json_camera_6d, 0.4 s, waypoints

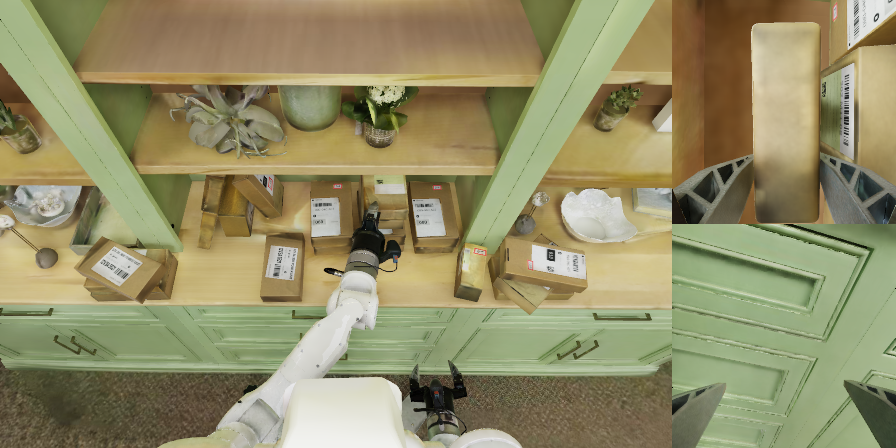R 279 410 1197, 8 -53 84, 97 -17 -20, 87. L 97 -34 1088, 22 -74 63, 1 65 76, 40. Camera 1085, -1 -54 -84
{"right": {"position": [0.279, 0.410, 1.197], "rotation": [-0.251, -0.829, -0.500, 0.965, -0.174, -0.195], "gripper": 0.087}, "left": {"position": [0.097, -0.034, 1.088], "rotation": [0.977, 0.159, -0.146, 0.008, 0.649, 0.761], "gripper": 0.040}}

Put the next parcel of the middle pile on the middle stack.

{"right": {"position": [0.279, 0.410, 1.197], "rotation": [-0.251, -0.829, -0.500, 0.965, -0.174, -0.195], "gripper": 0.087}, "left": {"position": [0.097, -0.032, 1.095], "rotation": [0.976, 0.172, -0.137, -0.033, 0.733, 0.679], "gripper": 0.057}}
